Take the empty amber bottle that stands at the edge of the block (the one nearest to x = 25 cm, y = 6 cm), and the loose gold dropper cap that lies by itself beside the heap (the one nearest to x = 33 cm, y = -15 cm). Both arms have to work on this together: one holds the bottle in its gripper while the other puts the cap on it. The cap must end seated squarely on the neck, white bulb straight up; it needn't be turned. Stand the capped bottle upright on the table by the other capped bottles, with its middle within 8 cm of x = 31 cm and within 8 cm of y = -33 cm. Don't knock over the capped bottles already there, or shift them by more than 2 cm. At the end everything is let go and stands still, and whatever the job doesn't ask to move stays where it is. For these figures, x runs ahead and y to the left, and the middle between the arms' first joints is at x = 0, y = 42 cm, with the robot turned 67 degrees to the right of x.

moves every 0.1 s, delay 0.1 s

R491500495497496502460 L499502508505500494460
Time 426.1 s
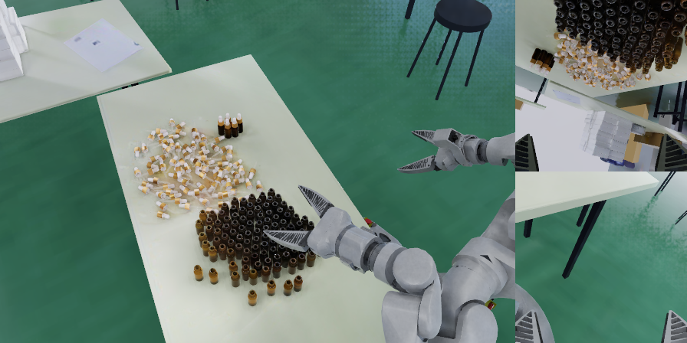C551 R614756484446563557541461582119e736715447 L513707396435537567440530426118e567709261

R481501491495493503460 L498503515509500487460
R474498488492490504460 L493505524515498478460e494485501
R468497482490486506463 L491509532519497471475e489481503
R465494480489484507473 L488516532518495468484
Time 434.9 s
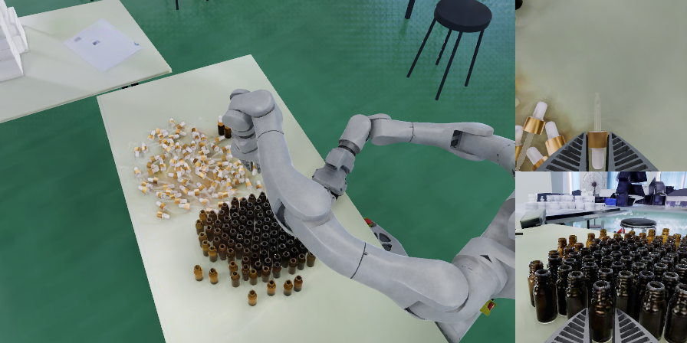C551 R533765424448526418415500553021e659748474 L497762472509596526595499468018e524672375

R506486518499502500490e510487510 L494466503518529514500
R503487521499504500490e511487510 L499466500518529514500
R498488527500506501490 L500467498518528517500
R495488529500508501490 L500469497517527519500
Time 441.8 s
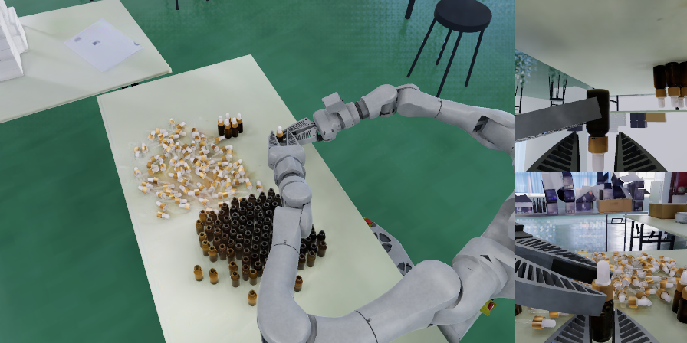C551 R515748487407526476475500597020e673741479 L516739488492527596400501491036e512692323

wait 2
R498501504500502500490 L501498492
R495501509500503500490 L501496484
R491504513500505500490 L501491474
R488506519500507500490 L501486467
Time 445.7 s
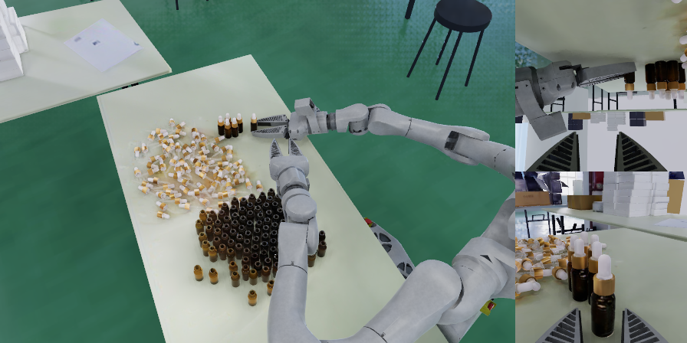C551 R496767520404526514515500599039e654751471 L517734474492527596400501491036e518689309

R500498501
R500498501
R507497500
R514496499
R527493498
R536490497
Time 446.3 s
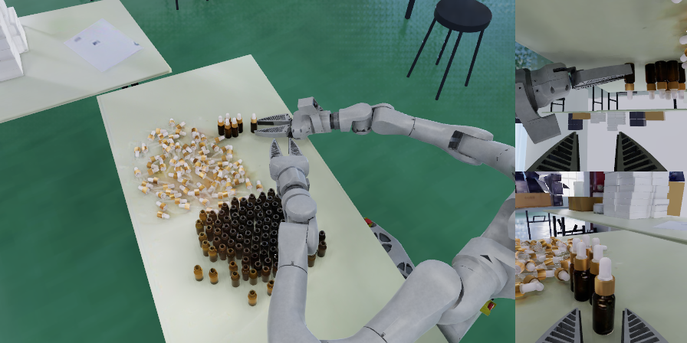C551 R499765519404525514514500599039e658751472 L517734474492527596400501491036e518689309

R539486497
R538483496
R528487497
R518495498
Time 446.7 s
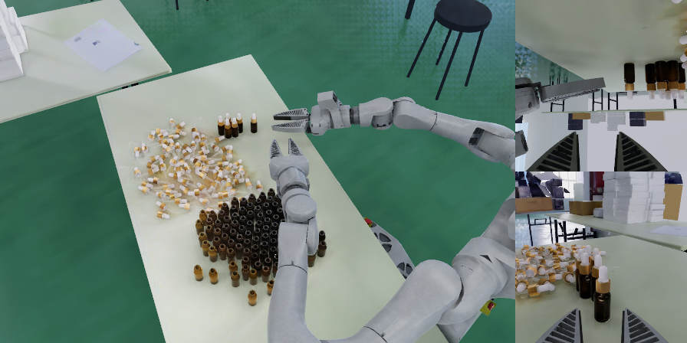C551 R513757517404525514514500599039e672749474 L517734474492527596400501491036e518689309

R509499500
R503500501
hold
hold
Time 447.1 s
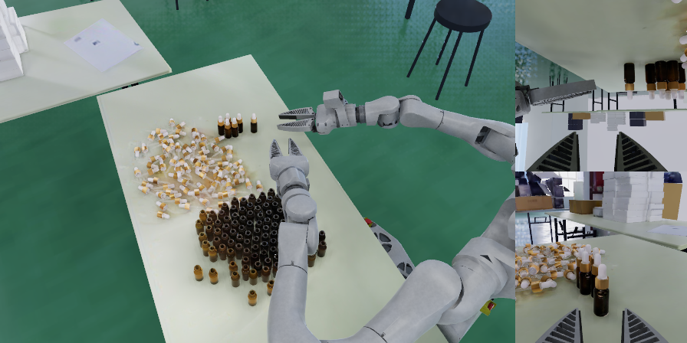C551 R516756517404526514514500599039e675748474 L517734474492527596400501491036e518689309

hold
hold
hold
hold
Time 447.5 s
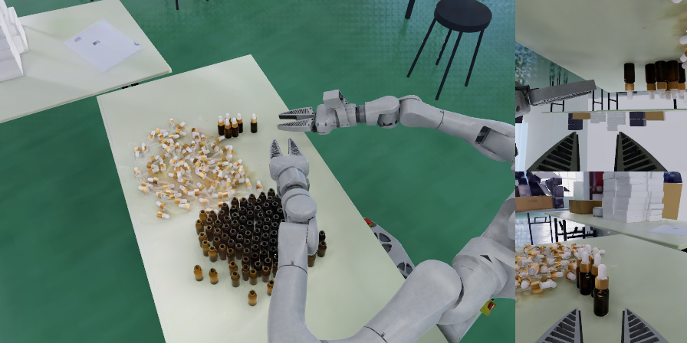C551 R516756517404526514515500599039e675748474 L517734474492527596400501491036e518689309

hold
hold
hold
hold
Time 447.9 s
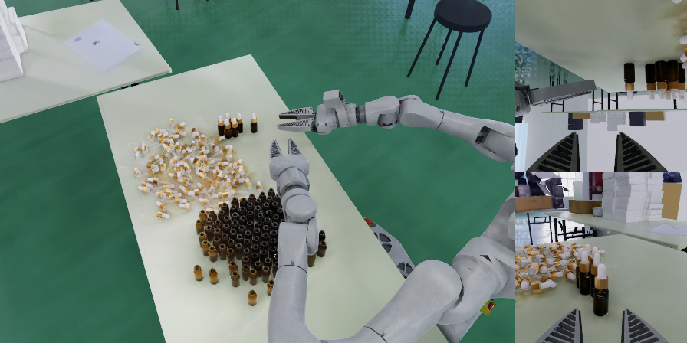C551 R516756517404526514515500599039e675748474 L517734474492527596400501491036e518689309

hold
hold
hold
hold
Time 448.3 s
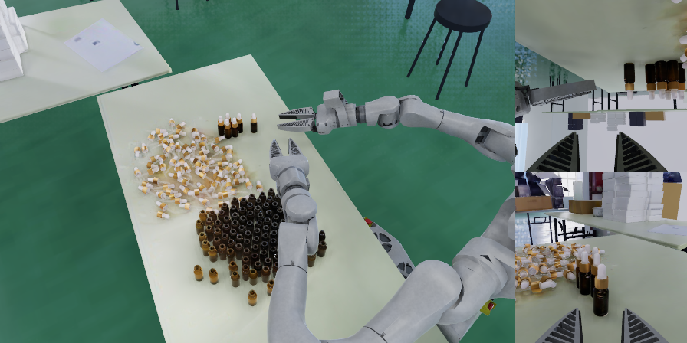C551 R516756517404526514515500599039e675748474 L517734474492527596400501491036e518689309

done
